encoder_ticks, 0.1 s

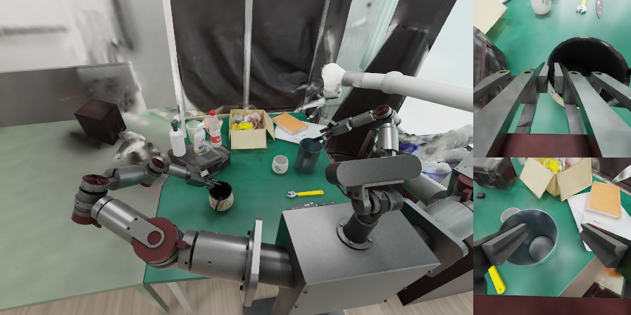R joints 162 -72 -52 -42 13 91 -62, 686 -296 208, 49 51 -71, 72 -69 0, 81. L joints -16 20 49 -91 20 -31 -83, 490 287 119, 23 -65 -72, -97 -22 -11, 8. Camera -253 277 1004, 72 -9 -69, -13 -99 -1
3891,1230,1453,1573,2196,3084,1346,81,1871,2272,2610,1008,2277,1694,1100,8

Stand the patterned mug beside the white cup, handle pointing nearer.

3890,1229,1453,1573,2196,3084,1346,82,1851,2261,2612,1003,2288,1684,1083,0
